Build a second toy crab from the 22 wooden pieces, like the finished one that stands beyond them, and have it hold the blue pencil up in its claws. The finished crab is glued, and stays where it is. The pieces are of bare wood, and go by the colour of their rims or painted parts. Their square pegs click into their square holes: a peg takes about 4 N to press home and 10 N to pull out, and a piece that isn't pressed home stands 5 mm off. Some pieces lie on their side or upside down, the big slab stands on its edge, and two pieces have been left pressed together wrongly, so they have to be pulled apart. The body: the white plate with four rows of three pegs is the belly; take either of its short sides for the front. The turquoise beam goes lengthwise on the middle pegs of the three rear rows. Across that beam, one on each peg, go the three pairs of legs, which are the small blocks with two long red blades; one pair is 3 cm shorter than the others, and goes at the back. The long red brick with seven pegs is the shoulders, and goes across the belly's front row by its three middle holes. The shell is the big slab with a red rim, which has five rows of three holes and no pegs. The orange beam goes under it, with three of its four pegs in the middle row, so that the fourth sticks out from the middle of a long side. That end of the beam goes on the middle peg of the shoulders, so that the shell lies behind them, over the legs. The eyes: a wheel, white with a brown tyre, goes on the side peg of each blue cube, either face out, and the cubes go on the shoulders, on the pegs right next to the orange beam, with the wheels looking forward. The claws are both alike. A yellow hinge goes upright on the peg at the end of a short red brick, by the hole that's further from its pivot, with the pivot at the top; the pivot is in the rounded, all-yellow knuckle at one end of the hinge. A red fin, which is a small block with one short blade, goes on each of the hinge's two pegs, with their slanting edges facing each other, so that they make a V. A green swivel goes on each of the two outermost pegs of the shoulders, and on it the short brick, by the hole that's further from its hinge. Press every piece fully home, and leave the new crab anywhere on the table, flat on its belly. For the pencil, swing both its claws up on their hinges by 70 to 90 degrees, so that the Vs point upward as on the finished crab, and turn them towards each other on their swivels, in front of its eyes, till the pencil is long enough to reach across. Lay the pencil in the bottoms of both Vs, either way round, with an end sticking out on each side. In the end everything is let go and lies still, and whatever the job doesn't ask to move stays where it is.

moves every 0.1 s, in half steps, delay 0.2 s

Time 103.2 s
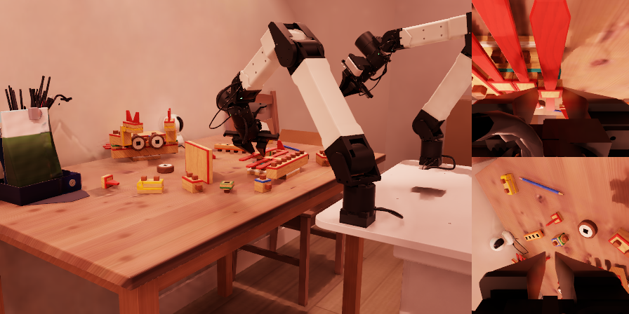C513 R589539636440571536536564433011 L517579583531577556412501548031

L500496500
hold
L499498498
L499500498
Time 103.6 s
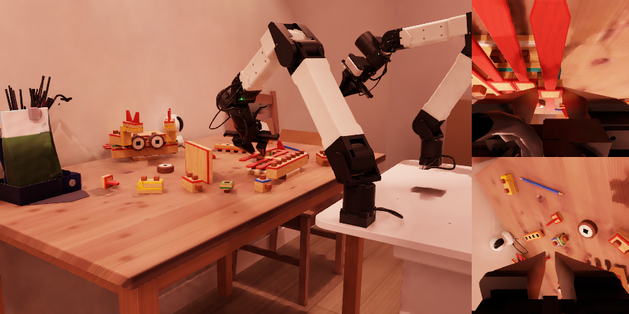C513 R589539636440571536536564433011 L517579583531576557412500548031

L499502498
L499504498
L499506498
L500508500
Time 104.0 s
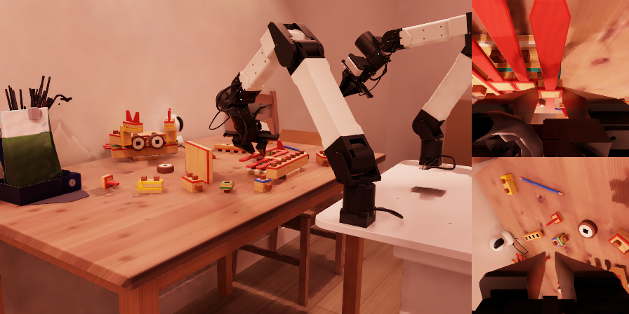C513 R589539636440571536536564433011 L517579583532575557412501548031

L500508500
L499508498
L499508498
L499508498
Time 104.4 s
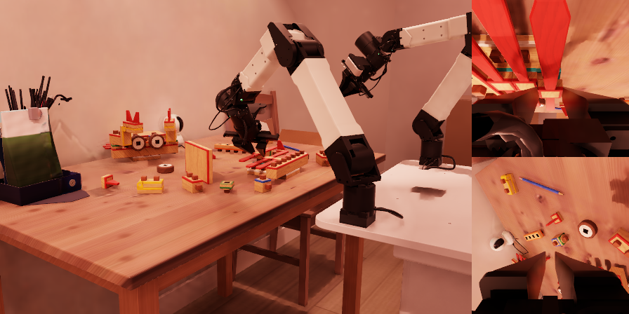C513 R589539636440571536536564433011 L517579584532575558412501548031

L499508498
L499508498
L499508498
L499508498
L499508498
L499508498
L499508498
L499508498
L499508498
L499498498
L499488498
L499486496
L495484494
L496486495
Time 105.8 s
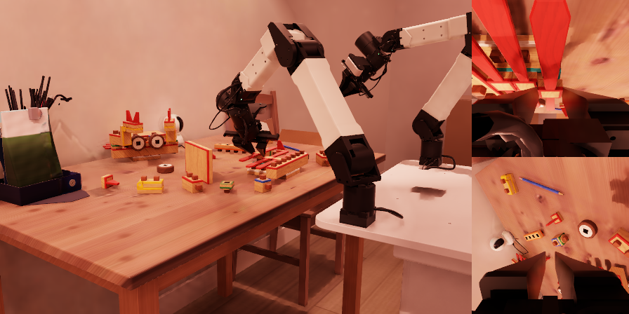C513 R589539636440571536536564433011 L517579584531576557412500548031

L498486497500502500490
L499488498
L499492498
L499494498
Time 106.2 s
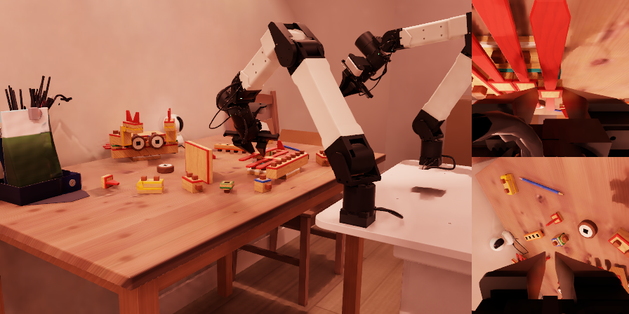C513 R589539636440571536536564433011 L517579583531577556412500548031

L499494498
L500496497
L500496497
L500498497
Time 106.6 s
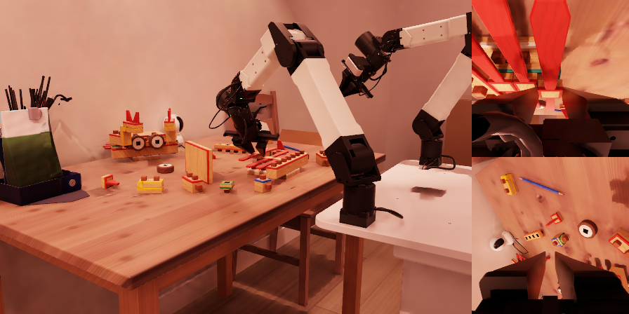C513 R589539636440571536536564433011 L517579583531577556413500548031

L499500498
L499502498
L498506497
L498508497
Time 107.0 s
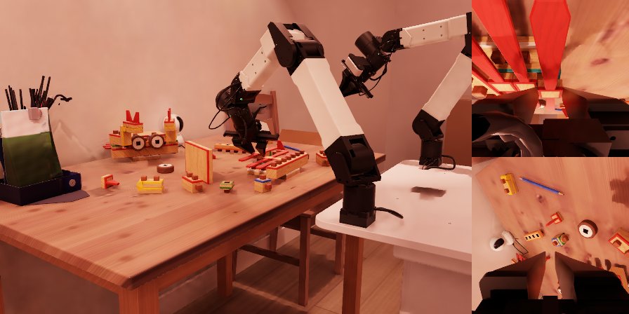C513 R589539636440571536536564433011 L517579583532576557413500549031

L498508497
L496508495
L496508495
L496508495
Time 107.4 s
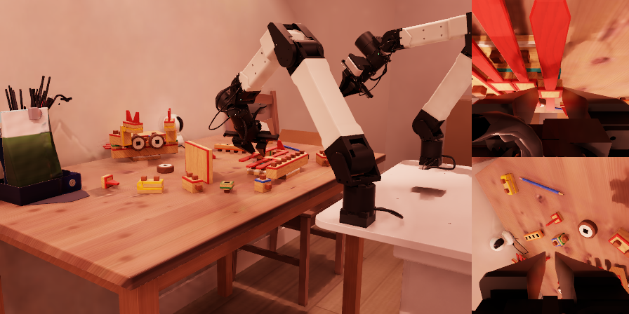C513 R589539636440571536536564433011 L517579584533575558413500549031

L496508495
L498508494
L496508495
L496508495
L498508494
L496508495
L496508495
L496508495
L496508495
L496508495
L498498494
L498488494
L499486496
L499484498
L499486498
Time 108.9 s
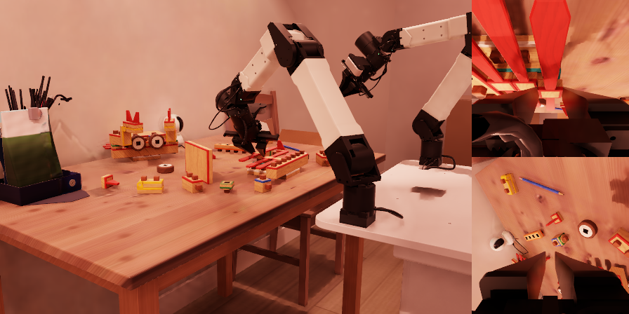C513 R589539636440571536536564433011 L517579584532576557413500549031

L500486500
L502488499
L502492499
L502494499
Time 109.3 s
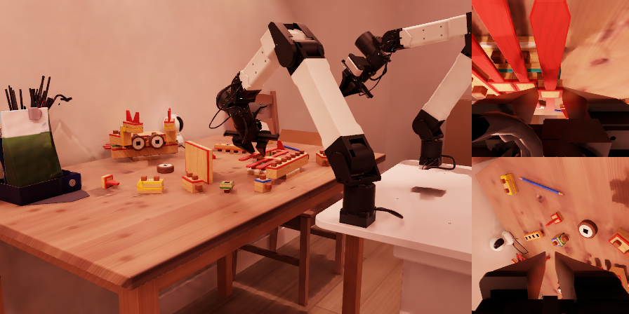C513 R589539636440571536536564433011 L517579583531577556413500549031

L503494498
L503496498
L503496498
L503498498
L503500498
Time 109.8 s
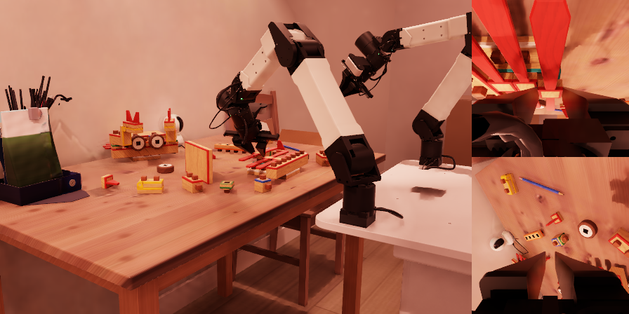C513 R589539636440571536536564433011 L517579583531576557413500549031

L500502497
L500506497
L502508496
L501510494
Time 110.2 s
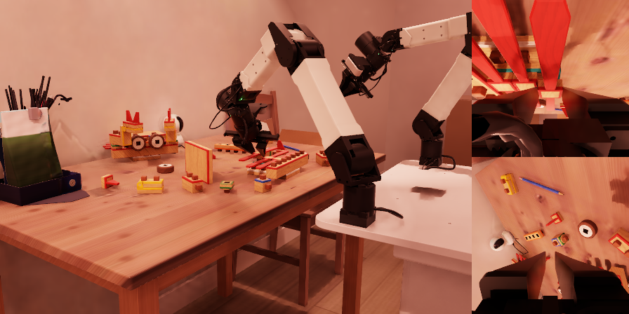C513 R589539636440571536536564433011 L517579584532576557413499549031

L500508497
L500508497
L502508496
L502508496
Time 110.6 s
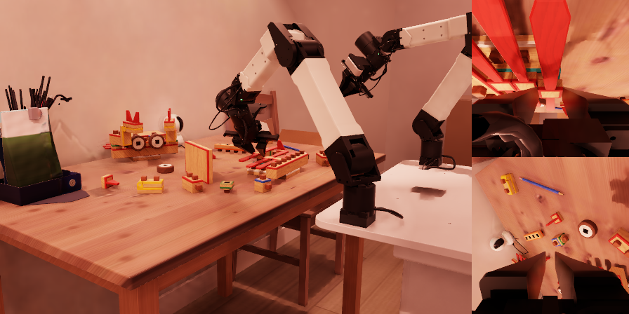C513 R589539636440571536536564433011 L517579584532575558413500549031

L502508496
L502508496
L500508497
L500508497
L502508496
L502508496
L500508497
L502508496
L502508496
L502498496
L502488496
L499486498
L494484502
L494484502
L496486501
L497490500
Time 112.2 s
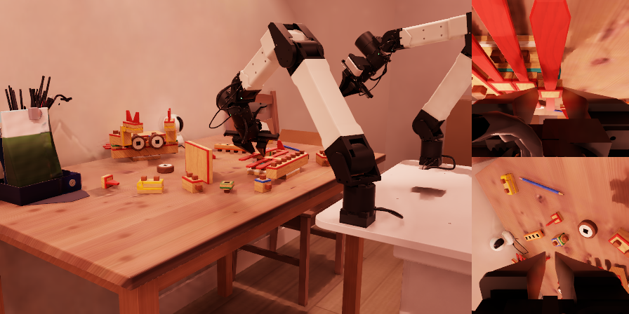C513 R589539636440571536536564433011 L517579583532577555413501549031

L498492501
L498492501
L497494500
L497496500
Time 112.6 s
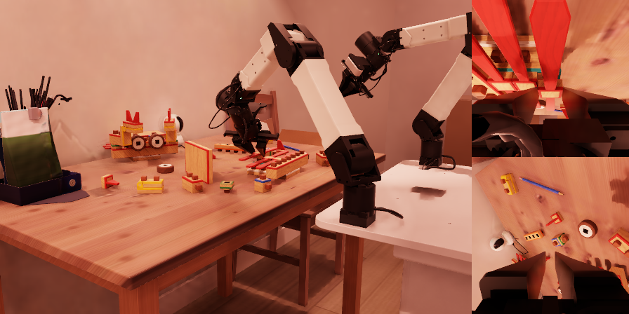C513 R589539636440571536536564433011 L517579584532577556413501549031

L497496500
L497498500
L497500500
L497502500
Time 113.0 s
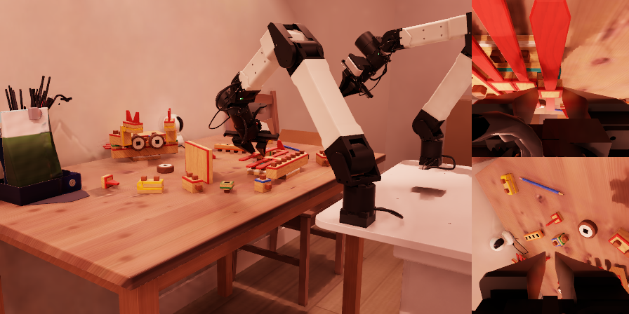C513 R589539636440571536536564433011 L517579584532576556413501549031

L496504501
L497506500
L497508500
L497508500
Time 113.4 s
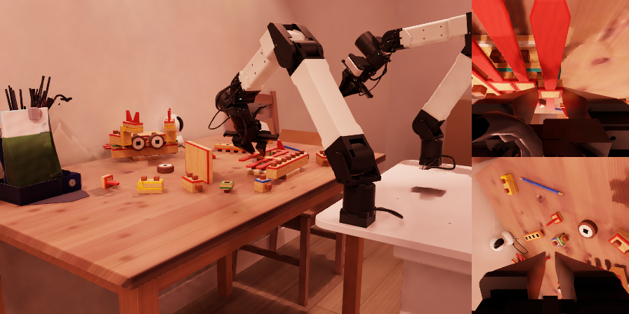C513 R589539636440571536536564433011 L517579584533576557413501549031

L498508497
L498508494
L497508492
L497510492
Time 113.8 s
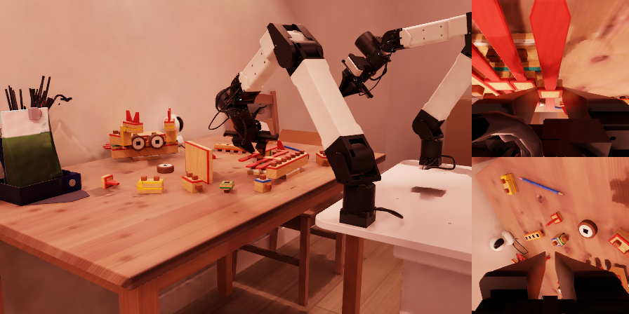C513 R589539636440571536536564433011 L517579585533575558413500549031

L498508494
L496508495
L496506495
L496506495
L496508495
L496506495
L496506495
L496506495
L496506495
L496506495
L496496495
L496486495
L499484496
L502482499
L502484499
L501484502
L501486502
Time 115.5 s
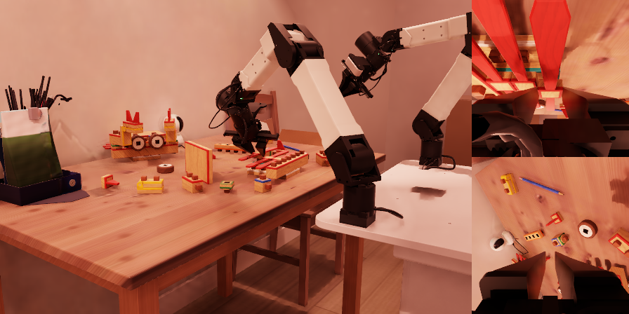C513 R589539636440571536536564433011 L517579584532577556413500549031

L501490502
L503490500
L504492502
L504494502
L503494500
L503496500
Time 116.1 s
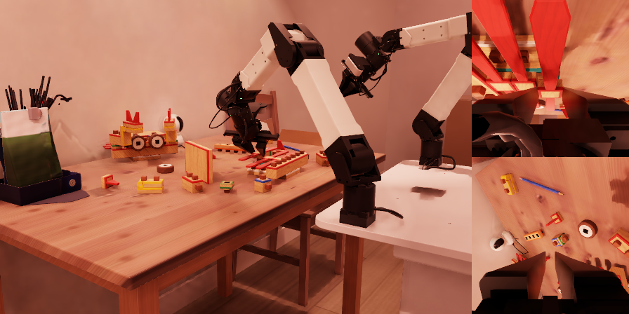C513 R589539636440571536536564433011 L517579584531576556413500549031

L501498502
L501500502
L501502502
L501504502
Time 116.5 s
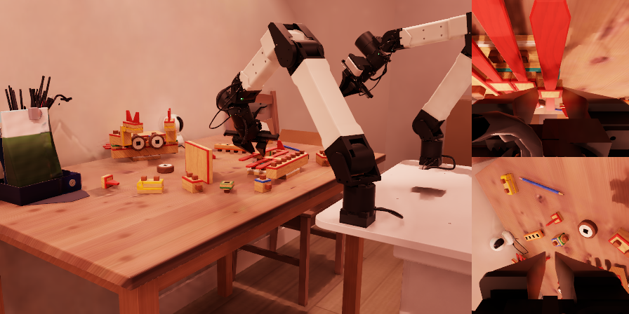C513 R589539636440571536536564433011 L517579584531576557413499549031

L502506499
L502506499
L500506497
L500506497
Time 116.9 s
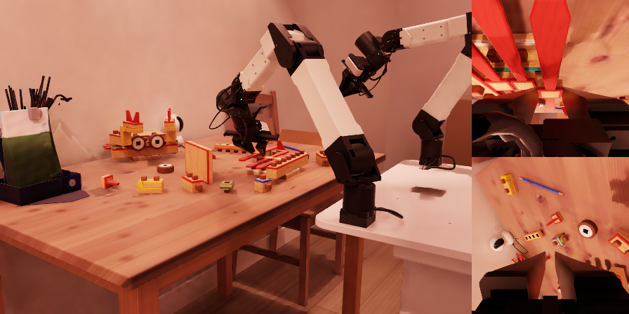C513 R589539636440571536536564433011 L517579584532575558413499549031

L500506497
L500506497
L500506497
L500506497
L500506497
L500506497
L500506497
L500506497
L500506497
L500506497
L500496497
L500486497
L498484494
L496482491
L498482494
